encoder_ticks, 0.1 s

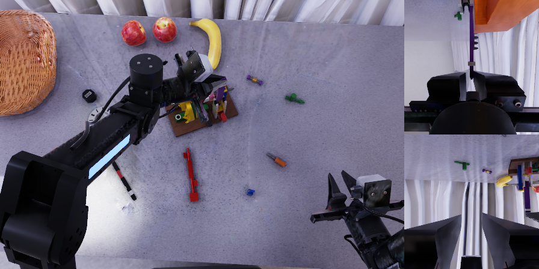R joints -27 33 12 -6 -28 -15, 257 -288 191, 91 9 -41, -10 99 0, 26. L joints -20 127 81 26 48 19, 488 -58 200, 34 -90 -25, 94 34 7, 6. Camera 156 -5 766, 34 -1 -94, -3 -100 0
1745,2426,2185,1977,1727,1872,26,1821,3490,2966,2340,2592,2268,6

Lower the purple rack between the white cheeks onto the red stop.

1745,2426,2185,1977,1727,1872,25,1823,3503,2974,2336,2601,2267,0
